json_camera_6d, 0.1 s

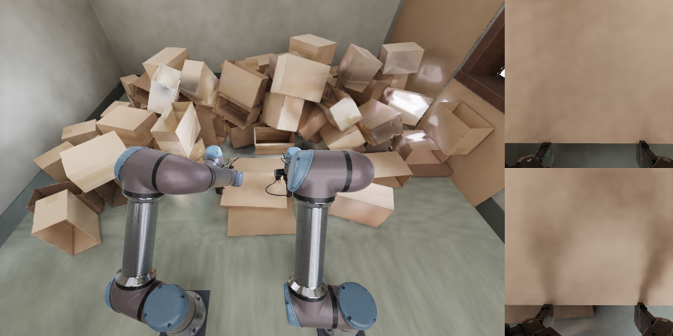R 211 132 1228, 3 67 75, 6 -75 66, 87. L -185 122 1253, 2 66 75, -6 75 -66, 88. Camera 1046, -3 -66 -75
{"right": {"position": [0.211, 0.132, 1.228], "rotation": [-0.997, -0.027, 0.066, 0.065, -0.746, 0.663], "gripper": 0.087}, "left": {"position": [-0.185, 0.122, 1.253], "rotation": [0.998, 0.035, -0.055, -0.063, 0.749, -0.660], "gripper": 0.088}}

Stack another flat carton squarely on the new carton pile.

{"right": {"position": [0.209, 0.112, 1.244], "rotation": [-0.998, -0.032, 0.059, 0.063, -0.747, 0.662], "gripper": 0.087}, "left": {"position": [-0.180, 0.104, 1.268], "rotation": [0.997, 0.034, -0.066, -0.069, 0.748, -0.660], "gripper": 0.088}}
